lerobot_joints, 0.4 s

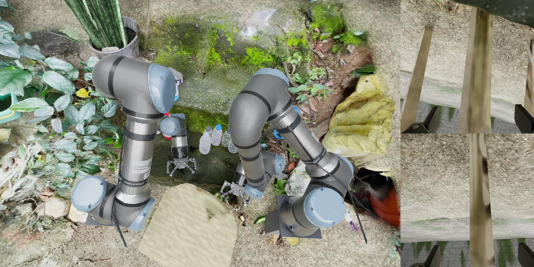R joints -32 -147 -146 0 148 64, 46 -133 -132, -83 27 -49, -32 -95 1, 88. L joints -105 -131 -125 -70 70 -24, 154 108 -115, -84 -13 -52, 25 -96 -15, 87. Camera -153 29 950, 47 1 -88, 5 -100 2
{"right_j1.pos": -32.0, "right_j2.pos": -146.8, "right_j3.pos": -146.2, "right_j4.pos": 0.3, "right_j5.pos": 147.8, "right_j6.pos": 64.3, "right_grip.pos": 100, "left_j1.pos": -105.3, "left_j2.pos": -130.8, "left_j3.pos": -124.9, "left_j4.pos": -70.3, "left_j5.pos": 69.6, "left_j6.pos": -24.0, "left_grip.pos": 100}

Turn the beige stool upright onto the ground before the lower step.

{"done": true}
